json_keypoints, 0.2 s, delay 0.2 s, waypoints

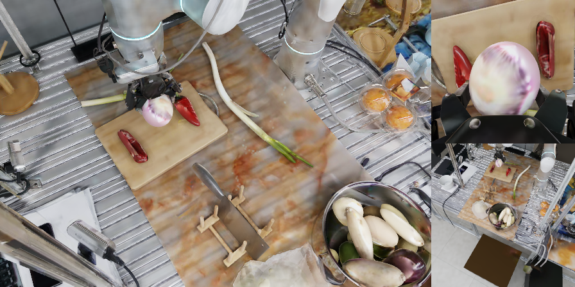R 489 7 150, -1 0 -100, 100 -7 -1, 81. Camera 623 546 990, -24 -39 -89, -88 48 2
{"arm": {"points": [489.7, 7.3, 270.2, 438.7, 10.5, 150.5, 539.2, 3.2, 149.9]}}

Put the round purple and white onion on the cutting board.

{"arm": {"points": [491.7, 7.2, 260.7, 461.1, 9.0, 140.8, 521.8, 4.4, 140.7]}}
